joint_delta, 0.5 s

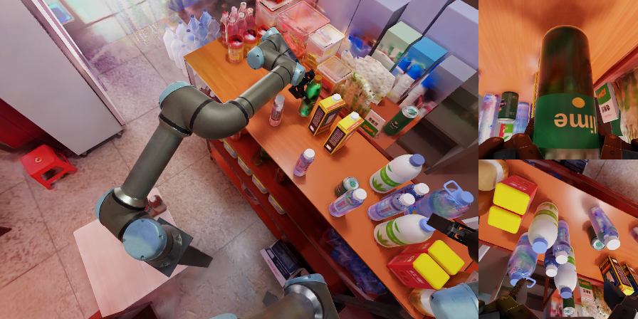R joints 45 -127 110 -96 -71 -41, 372 -364 1227, 48 -1 -87, -1 100 -2, 87. L joints 80 -28 39 -91 -151 102, 806 67 946, -22 -85 -48, 97 -25 0, 62. Camera 63 12 1793, 36 20 -91, 49 -87 0

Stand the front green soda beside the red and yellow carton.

R500500500500500500501 L498519520464500501461
